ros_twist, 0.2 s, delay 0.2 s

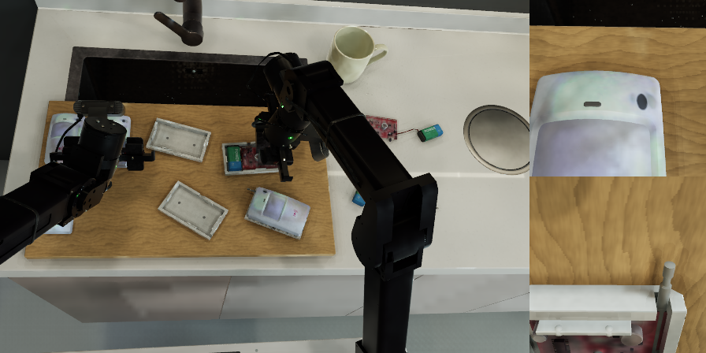R 401 -123 39, -3 26 -97, -100 -9 1, 24. L 425 154 34, 71 -1 -71, -1 -100 1, 59. Camera -5 -6 862, 40 -14 -91, -5 -99 12

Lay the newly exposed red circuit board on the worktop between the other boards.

right_twist: {linear: {x: 0.001, y: 0.000, z: -0.002}, angular: {x: 0.00, y: 0.00, z: -0.01}}
right_gripper: {position: 0.021}
left_twist: {linear: {x: 0.002, y: -0.002, z: 0.003}, angular: {x: -0.02, y: -0.01, z: 0.00}}
left_gripper: {position: 0.044}
